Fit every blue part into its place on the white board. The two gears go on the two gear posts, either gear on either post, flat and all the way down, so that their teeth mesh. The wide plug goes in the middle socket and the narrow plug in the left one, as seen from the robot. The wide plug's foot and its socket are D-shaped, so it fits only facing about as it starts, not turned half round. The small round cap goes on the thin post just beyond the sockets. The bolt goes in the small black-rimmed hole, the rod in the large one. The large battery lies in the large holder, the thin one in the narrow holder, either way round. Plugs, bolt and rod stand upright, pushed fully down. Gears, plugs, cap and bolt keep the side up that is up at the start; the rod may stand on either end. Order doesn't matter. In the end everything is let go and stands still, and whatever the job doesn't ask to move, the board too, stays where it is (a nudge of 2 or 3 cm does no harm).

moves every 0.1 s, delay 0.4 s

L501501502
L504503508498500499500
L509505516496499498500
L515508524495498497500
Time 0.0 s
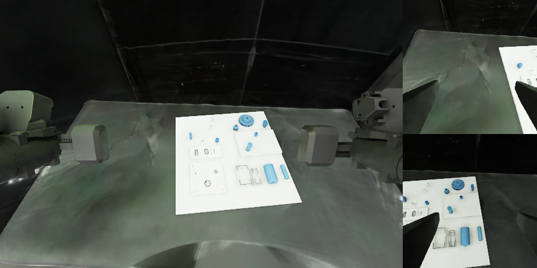C554 R564569300503565576600500496087 L437572302503565576600496500086

L519513531494498497500
L525517536492498497500
L530523539491497497500
L535530540491497498500
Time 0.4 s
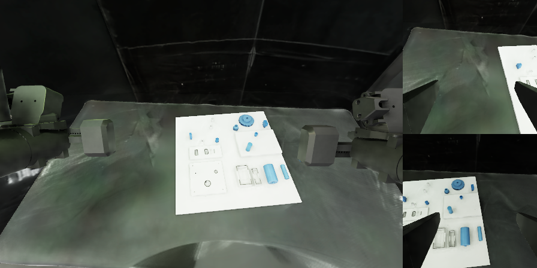C554 R564569300503565576600500496086 L440574307503567574600495501086

L541537540491497499500
L545543537491497500500
L546546533491496500500
L547549528492496501500
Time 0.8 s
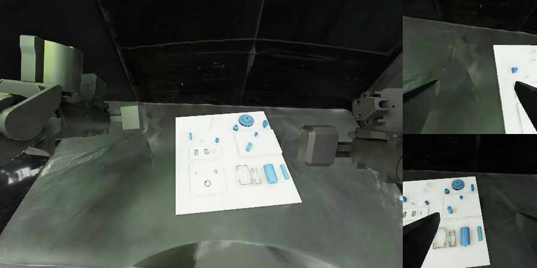C554 R564569300503565576600500496086 L450583321503575566600492505086

L546549522493497501500
L543548516494497502500
L537544510495497502500
L529537506496498502500
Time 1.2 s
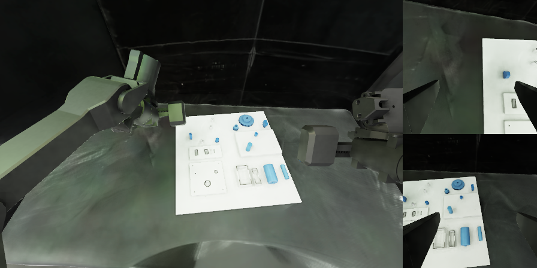C554 R564569300503565576600500496086 L468601335500583555599493510086

L523528503497499501500
L513516503
L505506501
hold
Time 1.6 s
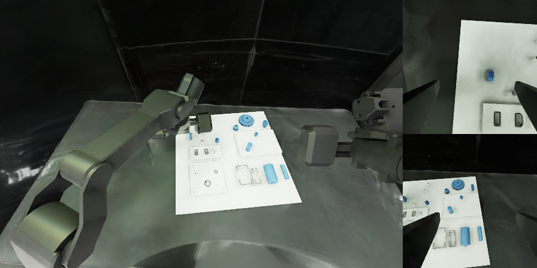C554 R564569300503565576600500496086 L484620340495587548599498515086

hold
hold
hold
hold
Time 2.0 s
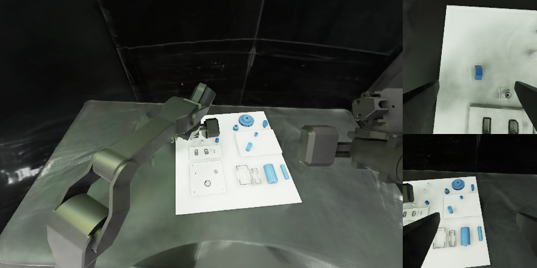C554 R564569300503565576600500496086 L489626340494589546599499515086

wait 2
L501501503500499500460
L501502505501499500460
L500503505501499500460
L500504504500500500474
L500504504
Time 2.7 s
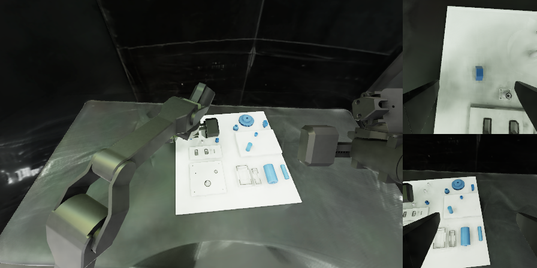C554 R564569300503565576600500496086 L489626341494588546599499516079

L501503504500499500500
L501503504
L499502502
L500503502
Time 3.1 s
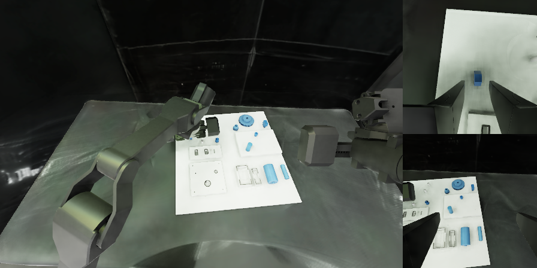C554 R564569300503565576600500496086 L489627343493588547599499517025

L500505501
L500504502
L499505502
L500505502
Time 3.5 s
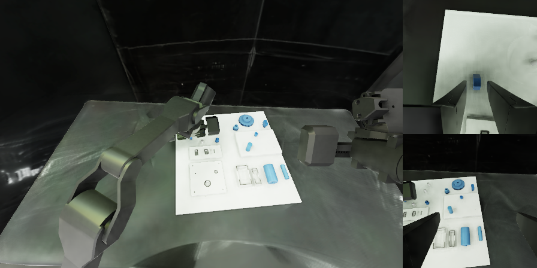C554 R564569300503565576600500496086 L489628344493588547598498518023

L500505502
L499506501
L500504501
L500502500
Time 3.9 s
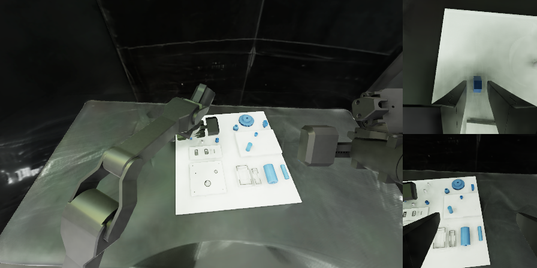C554 R564569300503565576600500496086 L489629344493588547598498518023

hold
hold
hold
hold
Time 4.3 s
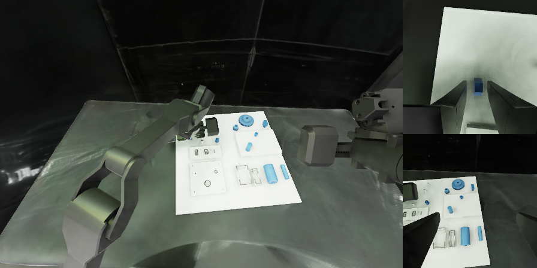C554 R564569300503565576600500496086 L489631345493588547598498518023

hold
L500500500500500500482
L500500500500500500482
L500500500500500500494
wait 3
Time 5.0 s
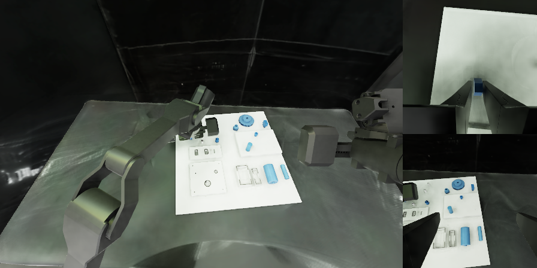C554 R564569300503565576600500496086 L489631345493588547598498518009

L499495500
L499489500
L500491500
L500496500
hold
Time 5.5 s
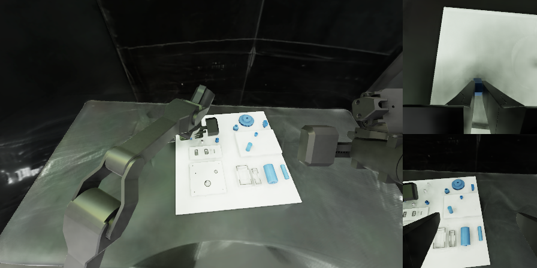C554 R564569300503565576600500496086 L489631345493588547598498518006

hold
hold
hold
hold
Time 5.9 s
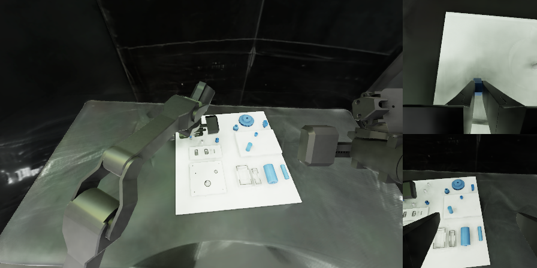C554 R564569300503565576600500496086 L489628345493588547598499518006

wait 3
L502499497501501500500
L507499487501502500500
L511497476500503500500
L514497467500504500500
L512499464500505500500
L508501467500504500500
L504500477
L501499491
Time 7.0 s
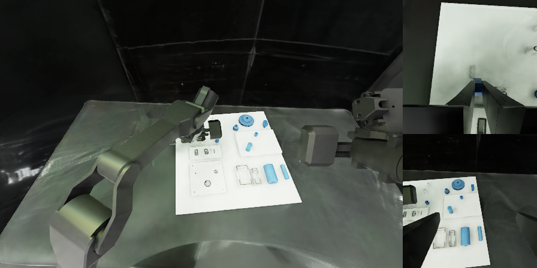C554 R564569300503565576600500496086 L492627338495588547599498514006

hold
hold
hold
hold
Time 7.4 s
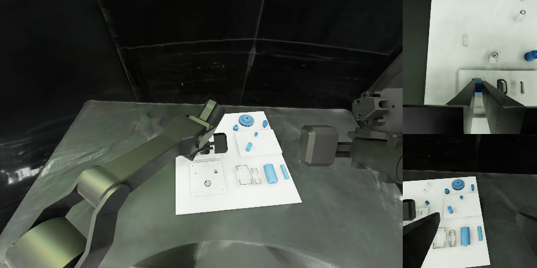C554 R564569300503565576600500496086 L495627327497588548600498510006

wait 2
L500502499
L500503499
L499504499
L500504499
L500504500
L499505500
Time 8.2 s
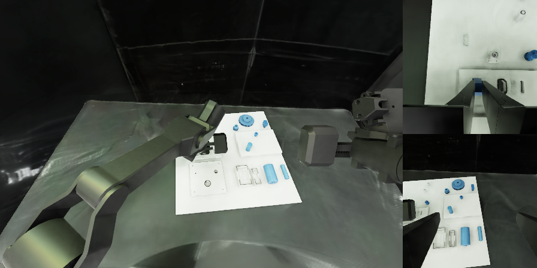C554 R564569300503565576600500496086 L495627327497588548599498510006

L500506500
L500506500
L500505500
L500505500
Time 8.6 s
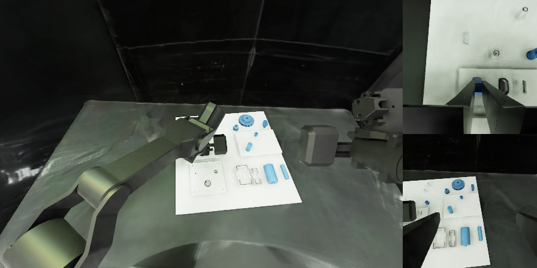C554 R564569300503565576600500496086 L495628327497588548599498510006

L500506500
L500506500
L499504500
hold
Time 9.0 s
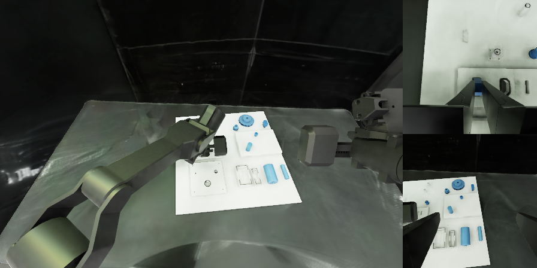C554 R564569300503565576600500496086 L495630327497588548599498510006

hold
hold
L499502499
hold
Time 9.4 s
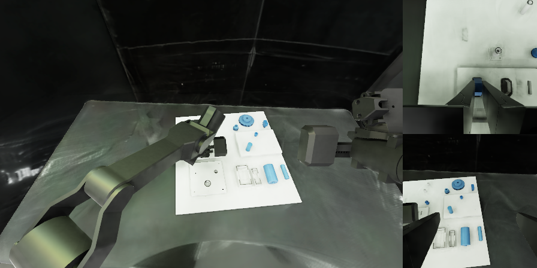C554 R564569300503565576600500496086 L495631327497588548599498510006

hold
L499501500500501500511
L499500500500501500511
L500500500500500500507
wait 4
L500495498
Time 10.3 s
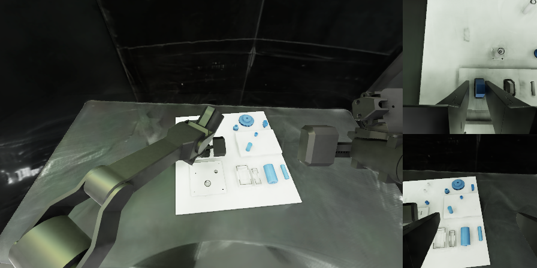C554 R564569300503565576600500496086 L494632328497588548600498510017

L500488498
L500484497
L500485497
L500488498
L500493499
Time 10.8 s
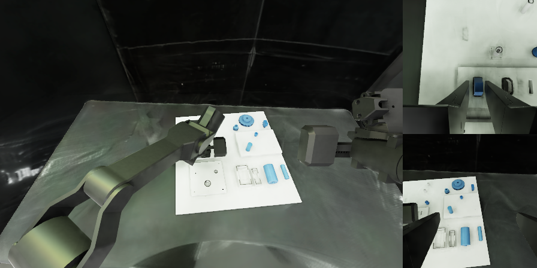C554 R564569300503565576600500496086 L494630327497588548600498509017

L500498500
hold
hold
hold
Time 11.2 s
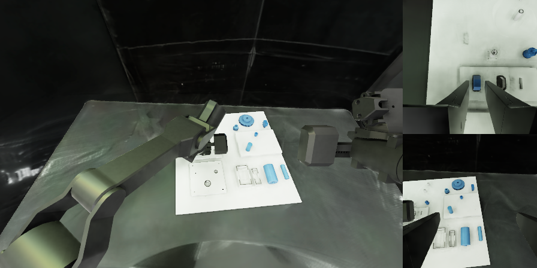C554 R564569300503565576600500496086 L495625326497588548600498509017

hold
L502500501500502500500
L507501505500507500500
L515501510500514500500
L522502513501521500500
L526501515502525500500
L527500516503527499500
L526500516504527499500
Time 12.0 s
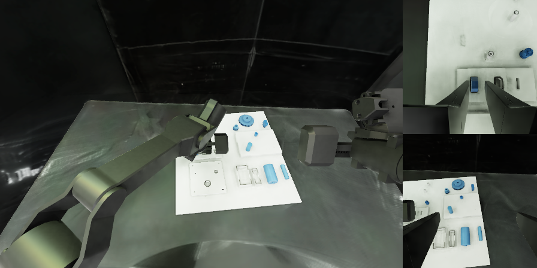C554 R564569300503565576600500496086 L496625327500588548600498504017

L522500513505524500500
L518499510505519500500
L511499507503512500500
L505499503501505500500
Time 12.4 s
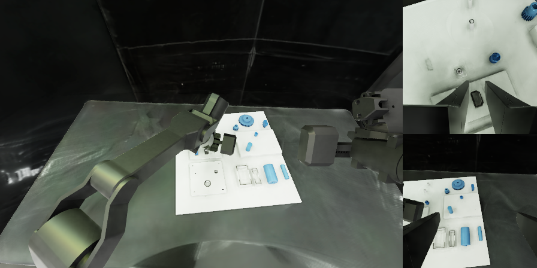C554 R564569300503565576600500496086 L506626333517587547595498470017

hold
hold
hold
hold
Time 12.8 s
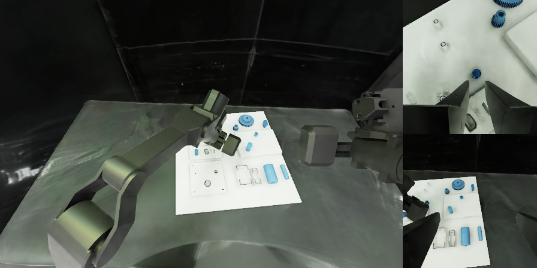C554 R564569300503565576600500496086 L512626337528584545586499449017

L501502502500500500510
L503504504500500500510
L503506505500500500505
L502506504
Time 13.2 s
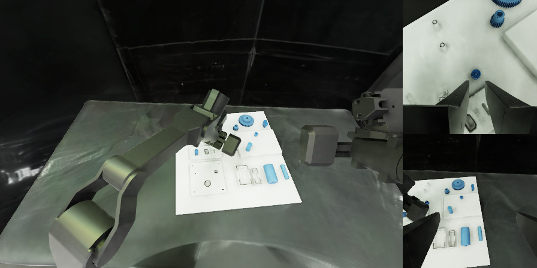C554 R564569300503565576600500496086 L512626337528585545586499448017

L502505503
L502503504
L502503503
L502503503
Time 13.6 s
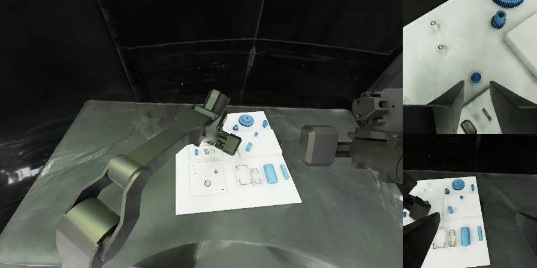C554 R564569300503565576600500496086 L513628338528585545586499448028

L501503502
L502503502
L501504502
L502505502
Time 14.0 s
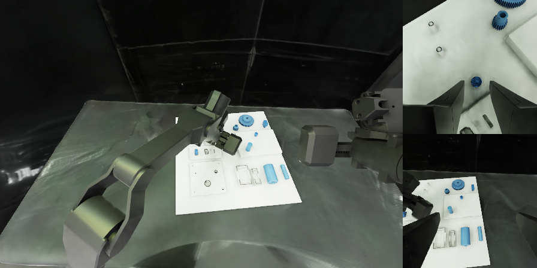C554 R564569300503565576600500496086 L513630340528585545586499448028

L501504502
L501504501
L501505501
L501505501
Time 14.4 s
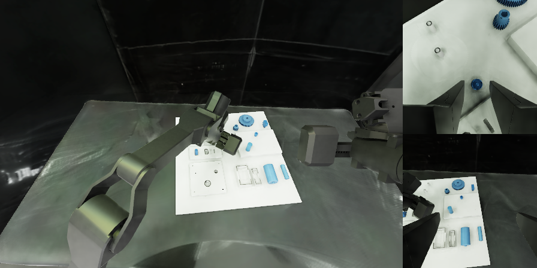C554 R564569300503565576600500496086 L514631340528585545586499448028

L501503501
hold
hold
hold
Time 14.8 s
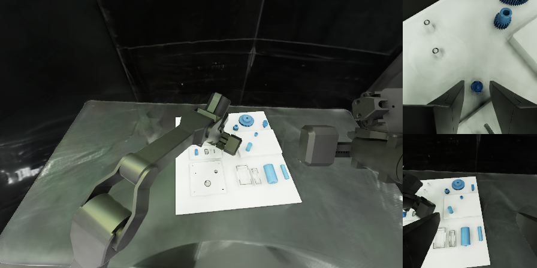C554 R564569300503565576600500496086 L514633341528585545586499448028

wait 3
L500501500500500500479
L500499500500500500479
L501499500500500499493
hold
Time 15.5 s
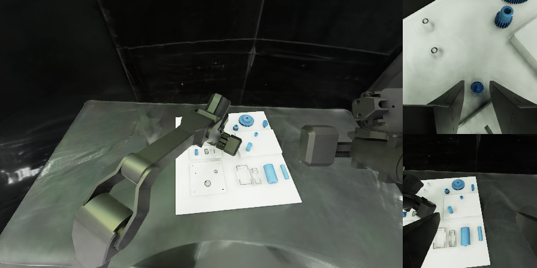C554 R564569300503565576600500496086 L514633341528585545586499448028

hold
hold
L499494500
L499488499
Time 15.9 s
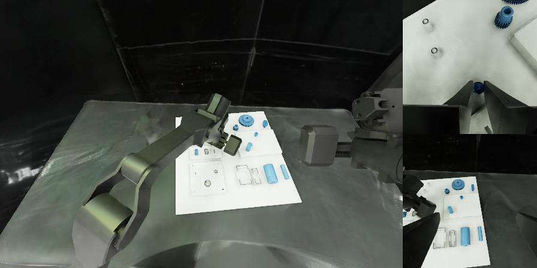C554 R564569300503565576600500496086 L514633341528584545586499449009

L499485501
L500490501
L500498500
hold
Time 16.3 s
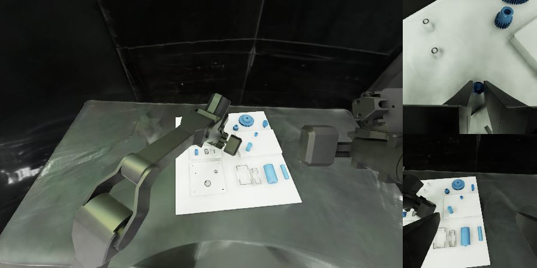C554 R564569300503565576600500496086 L514632341528585545586499449009

hold
hold
hold
L492498499500499501500
